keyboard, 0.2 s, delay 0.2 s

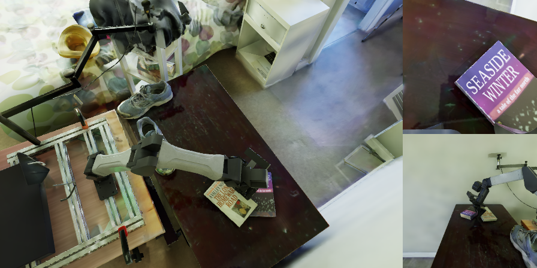R 149 897 218, 37 89 26, 70 -9 -71, 73. Camera 932, 0 90 44, 100 0 0

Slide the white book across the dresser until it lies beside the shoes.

> a13 f2 s11 q2 l1
